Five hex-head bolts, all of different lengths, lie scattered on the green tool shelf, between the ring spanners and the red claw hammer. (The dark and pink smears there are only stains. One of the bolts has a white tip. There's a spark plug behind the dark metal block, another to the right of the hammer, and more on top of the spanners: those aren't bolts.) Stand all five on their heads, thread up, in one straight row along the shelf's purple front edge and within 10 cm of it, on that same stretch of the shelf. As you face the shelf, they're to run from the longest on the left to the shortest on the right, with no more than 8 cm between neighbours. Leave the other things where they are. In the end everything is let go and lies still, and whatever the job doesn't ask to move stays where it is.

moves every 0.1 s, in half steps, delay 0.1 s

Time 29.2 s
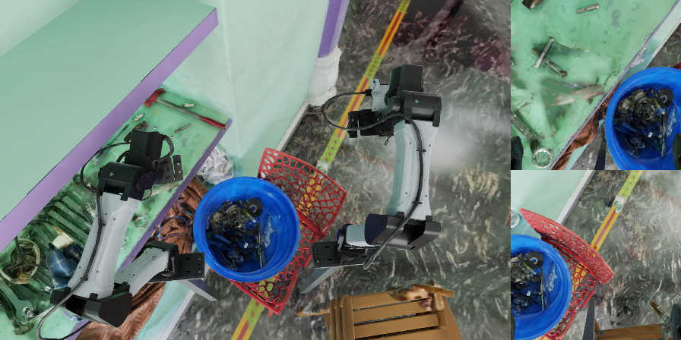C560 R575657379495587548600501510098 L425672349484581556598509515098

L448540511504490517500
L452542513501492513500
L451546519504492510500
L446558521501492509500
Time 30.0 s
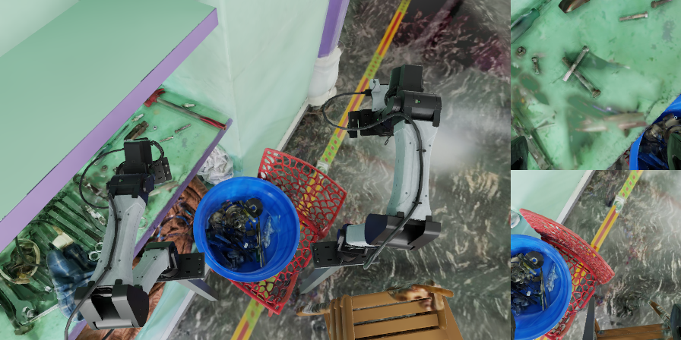C560 R575657379495587548600501510098 L410688357469576558594516529088

L459548511497494503500
L459546511497494501488
L451546519502492501488
L440556521502490501494
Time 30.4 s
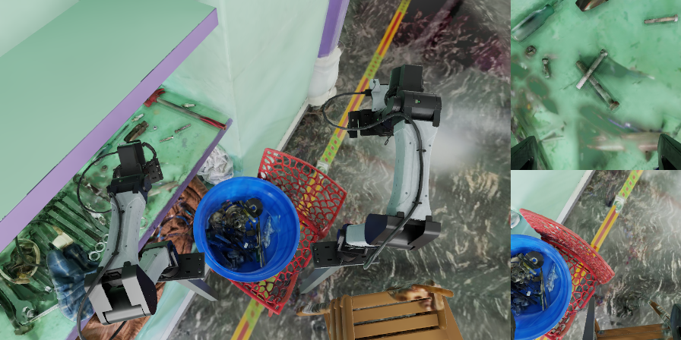C560 R575657379495587548600501510098 L402696360464574557592517536076

L459548511
L457544510499496497488
L449542518503494497488
L440554519504492495494
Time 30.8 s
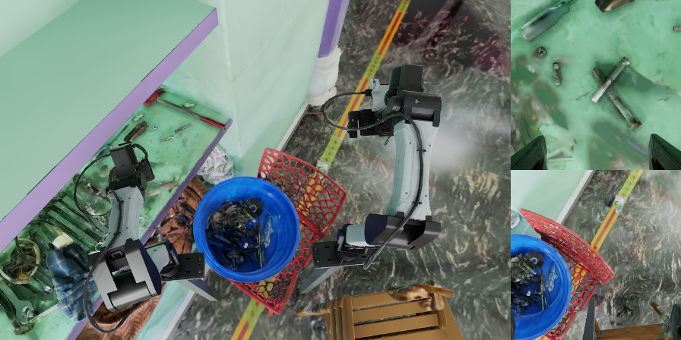C560 R575657379495587548600501510098 L393703364461573556589516542065

L459546509500496494500
L459544509503498493488
L449542518509500493488
L443550518509498493494
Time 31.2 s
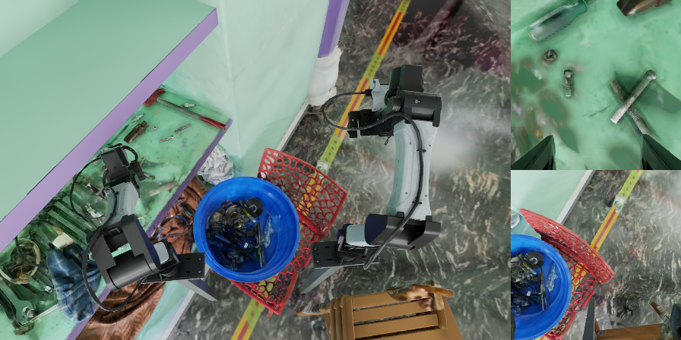C560 R575657379495587548600501510098 L382710367458570558586511549051

L461548510505502493500
L470538509505504493487
L472530510507504494488
L474530511506504496494
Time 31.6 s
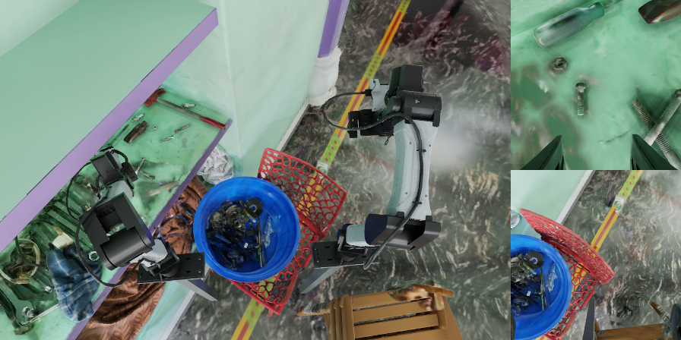C560 R575657379495587548600501510098 L376716369459569560586507551041

L479526509506504496500
L482522506505504498500
L488518504
L493518501501504498495
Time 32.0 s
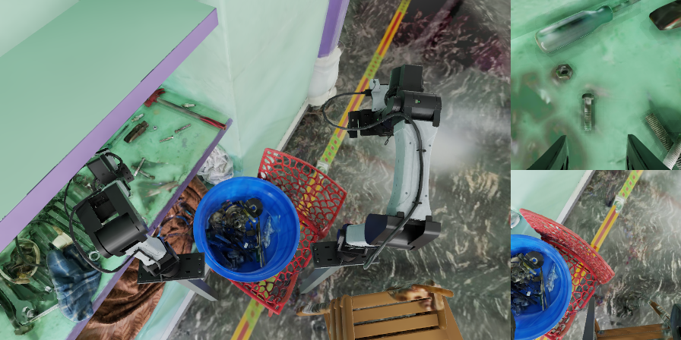C560 R575657379495587548600501510098 L371719371460567562586503551039

L493518501501504498495
L490518503
L490518504502502501500
L490516503
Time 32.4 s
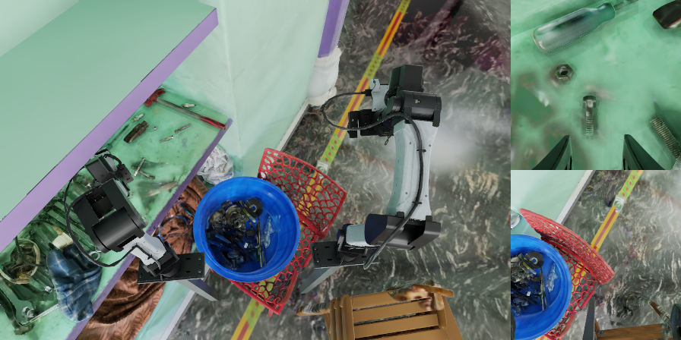C560 R575657379495588548600501510098 L370722372461567564586502550034

L494512500
L497510497500500500500
L497506497
L497506497
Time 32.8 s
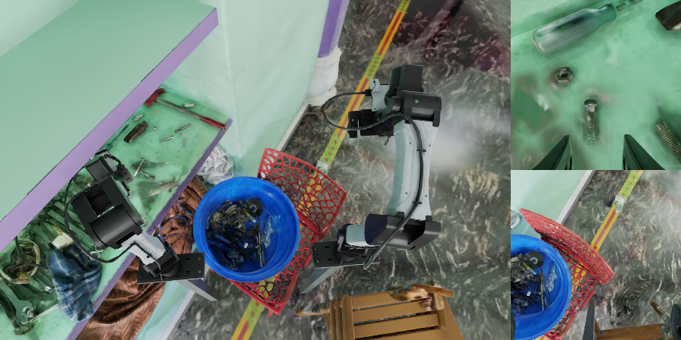C560 R575657379495588548600501510098 L369722372461566564586502551034

L499508497
L497508497
L497508497
L499506497
L499506497
L497506497
L498506495
L498506495
L499506497
L499504497
L497504497
L497504497
L499504497
L499504497
L497504497
L497504497
L499504497
L499504497
L497504497
L499504497
L497504497
L497504497
L499504497
L484502513503500503500
L469500528507502505500
L465516533505502504500
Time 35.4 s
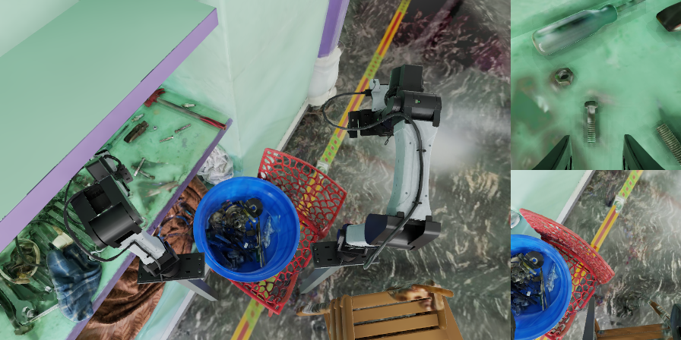C560 R575657379495588548600501510098 L369724372461566564586502551034

L462516534505502504500
L472512527505502504500
L478508523505502504500
L479504524504502506500
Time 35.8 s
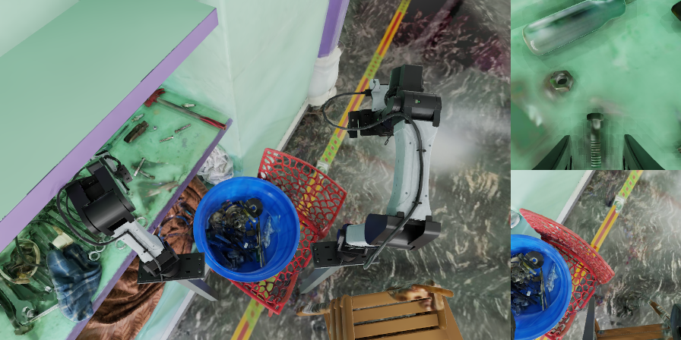C560 R575657379495588548600501510098 L366729375461566564586501551034

L481496520504502506500
L486496514503502503500
L490494509
L493496506501500503500
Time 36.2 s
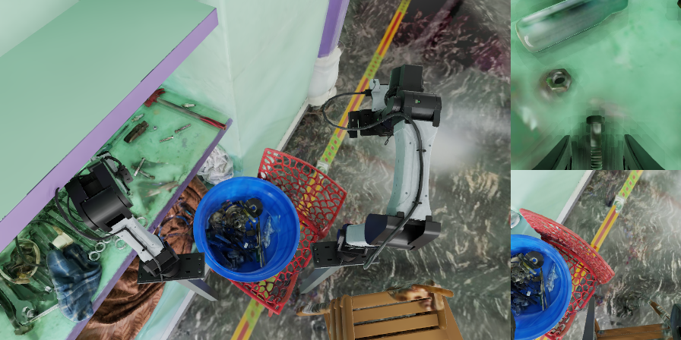C560 R575657379495588548600501510098 L365731376461566564586501551034

L496502500
L499506497497500501500
L500508494
L500508496
L500508496
L500508496
L500508496
L500508496
L500508496
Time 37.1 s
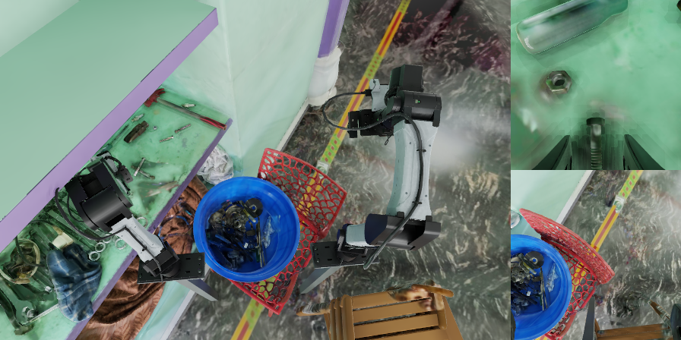C560 R575657379495588548600501510098 L365731376461566564586501550034

L500506496
L499504497
L499504497
L499504497
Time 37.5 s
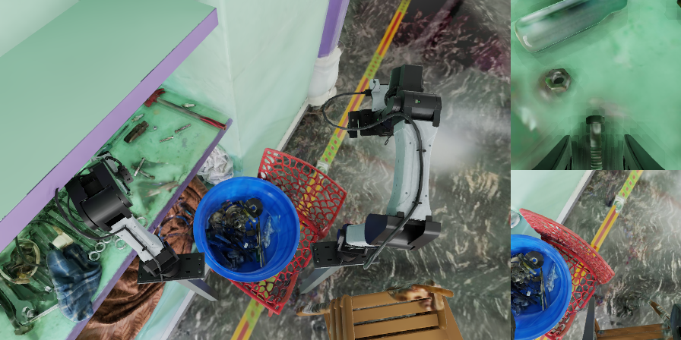C560 R575657379495588548600501510098 L365732376461566564587502550034

L499504497
L501504498
L501504498
L501504498
L501504498
L501504498
L501504498
L501504498
L501504498
L501504498
L502504496
L502504496
L502504496
L502504496
L502504496
L501504498499498497466
L501502498499498497466
L504502500499500497490
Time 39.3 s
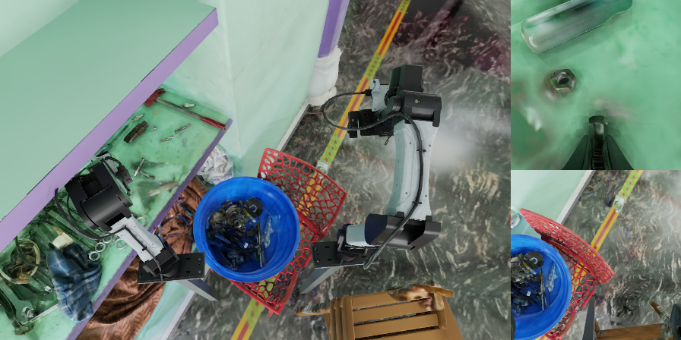C560 R575657379495588548600501510098 L364732376460566564586503551008

L504502500499502497495
L504502500499502497495
L504502500499502497495
L515480495496504505495
L523458490494506510495
L548438478485516522495
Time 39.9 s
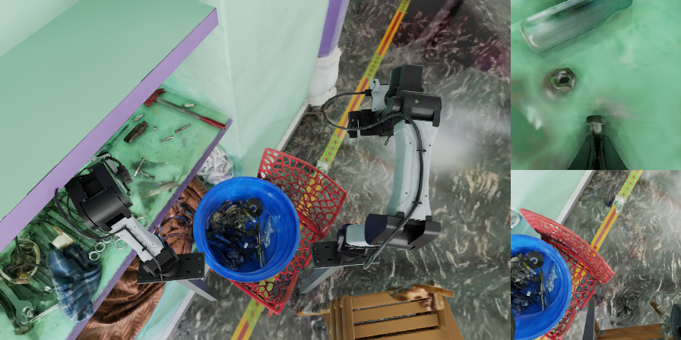C560 R575657379495588548600501510098 L365732375460567563586504551006

L563420478481524531495
L568408487481530540495
L559402494484532543495
L554402500484532545495
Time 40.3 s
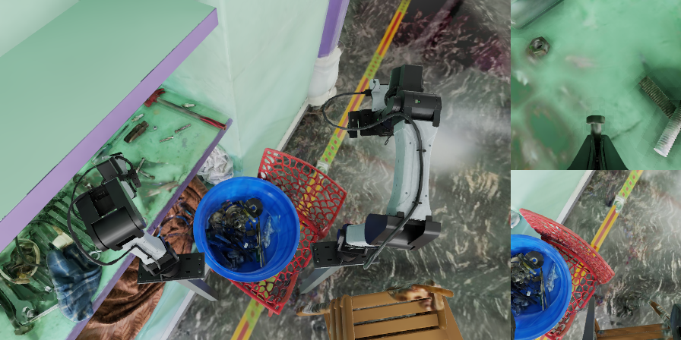C560 R575657379495588548600501510098 L377725369462573557591518538006

L552400504484532545495
L552400510486534544495
L549396518488532545495
L549398529491532544495
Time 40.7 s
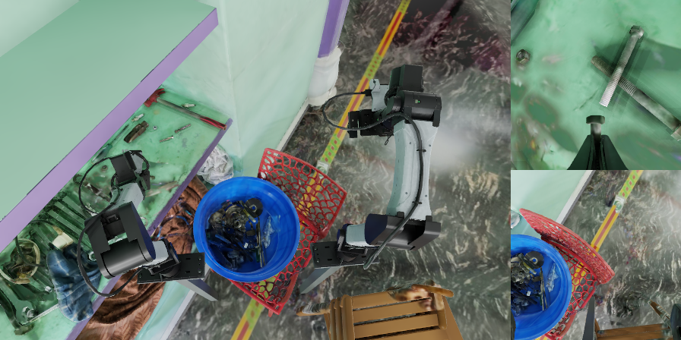C560 R575657379495588548600501510098 L390717366461576551591539512006

L549400533491532542495
L547414534490532539495
L546424536489530539495
L547428543489532537495
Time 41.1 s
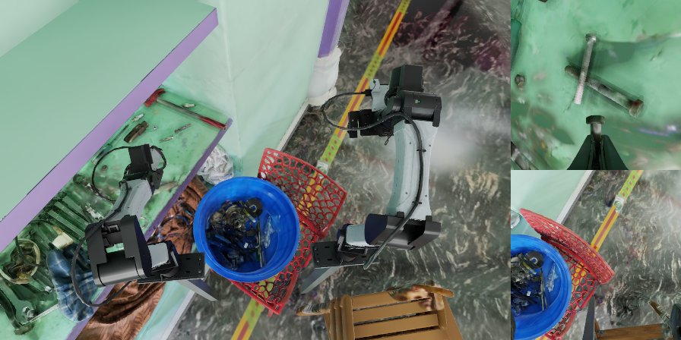C560 R575657379495588548600501510098 L399712368459577548585552490006

L548434548489532537495
L548444552488532534495
L548450556486532533495
L546454566487532531495
